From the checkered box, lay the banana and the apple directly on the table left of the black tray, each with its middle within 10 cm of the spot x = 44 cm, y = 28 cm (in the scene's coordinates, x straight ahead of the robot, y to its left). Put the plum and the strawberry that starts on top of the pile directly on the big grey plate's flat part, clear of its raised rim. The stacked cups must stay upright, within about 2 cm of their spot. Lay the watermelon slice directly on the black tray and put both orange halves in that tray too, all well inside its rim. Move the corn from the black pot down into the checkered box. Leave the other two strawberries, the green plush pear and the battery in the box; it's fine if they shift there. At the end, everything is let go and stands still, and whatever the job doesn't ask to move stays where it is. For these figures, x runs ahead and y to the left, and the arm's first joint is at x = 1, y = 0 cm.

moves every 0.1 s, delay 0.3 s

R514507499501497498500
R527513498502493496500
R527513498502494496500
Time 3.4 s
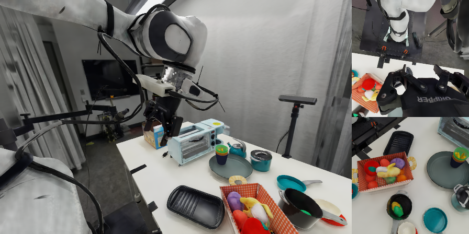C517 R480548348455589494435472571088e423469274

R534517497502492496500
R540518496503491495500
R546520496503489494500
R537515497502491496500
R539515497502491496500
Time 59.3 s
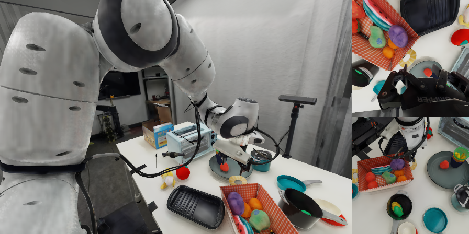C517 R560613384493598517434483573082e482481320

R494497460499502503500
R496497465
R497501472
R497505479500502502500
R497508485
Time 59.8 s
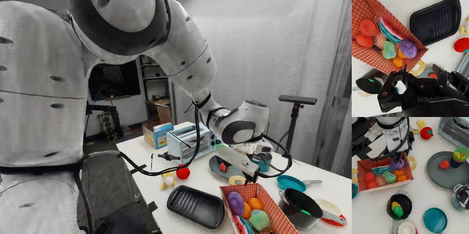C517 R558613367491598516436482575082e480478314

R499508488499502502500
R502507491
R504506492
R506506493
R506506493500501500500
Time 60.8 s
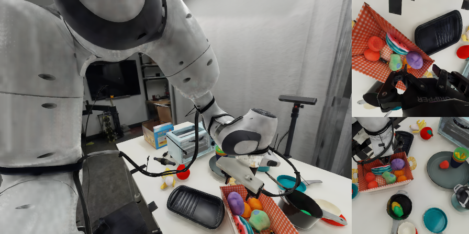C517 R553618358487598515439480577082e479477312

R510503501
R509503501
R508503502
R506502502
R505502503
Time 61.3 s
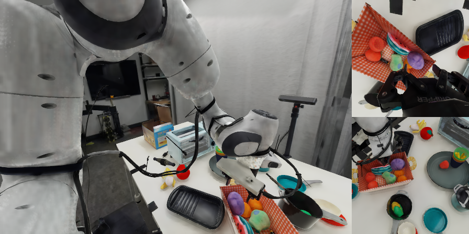C517 R554618357488598515439481577082e480477312

R503501502
hold
hold
hold
R498499500
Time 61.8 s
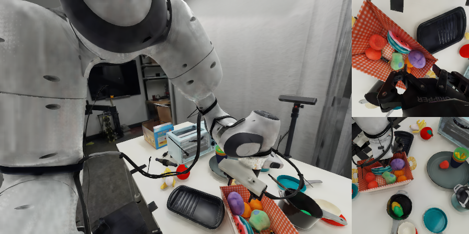C517 R556619357488598515439481577082e481478312

R498499500
R498499500
R498499500
R498499500
R498499500
R498499500
R497513501
R497524503
R497526503
R499530503
R500529504
R501527504
R502524505
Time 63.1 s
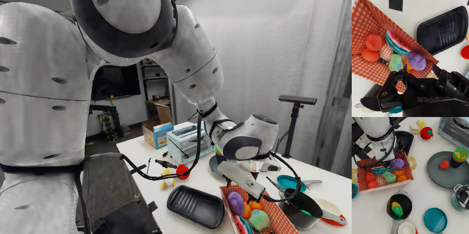C517 R555624358487598514439481577082e484480314

R503519505
R504515504
R505513504
R505512504
R505511504
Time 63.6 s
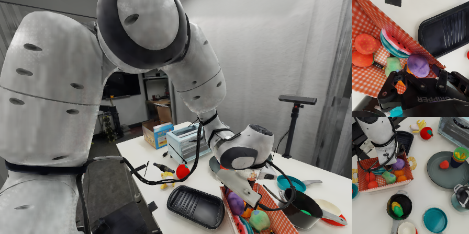C517 R553632359487598514439481577082e487483316

R504511504
R504512504
R504510504
R504508503
R504506503
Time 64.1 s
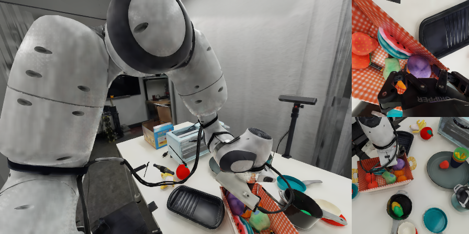C517 R553635359487598514439481577082e489485317

R504504503
R504503503
R503502502
R502501502
hold
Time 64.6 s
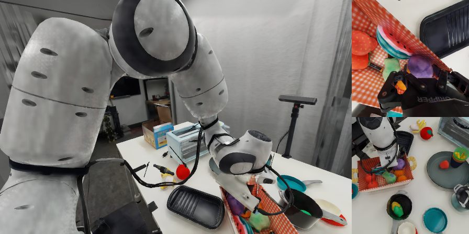C517 R554636360488598515439481577082e490486318

R500500501500501500460
R499500500500501500460
R499500499500501500460
R500500498499500500460
R499500498499500500460
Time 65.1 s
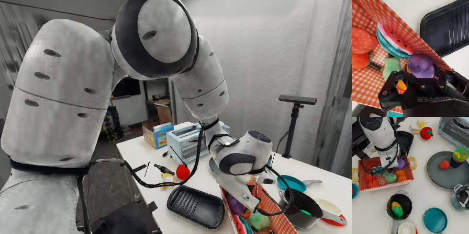C517 R554637360488598515439481577074e491486318

R499500498499500500460
R499500498499500500460
R500500498
R499500498
R499500498
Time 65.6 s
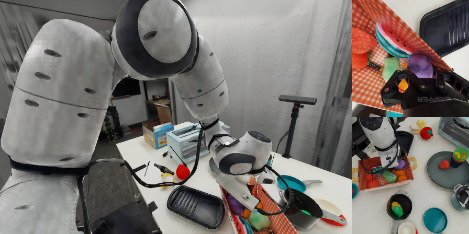C517 R554637360488598515439481577065e491487318

R499500498
R500500498
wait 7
R501485498
R502471495
R505449495501505501490
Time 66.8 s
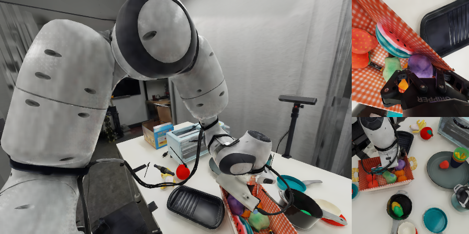C517 R554637360489598515439481577065e490486318

R507430496502509501490
R511420508502515500490
R513419520502519500490
R513435532502518500490
R512453540502516501490
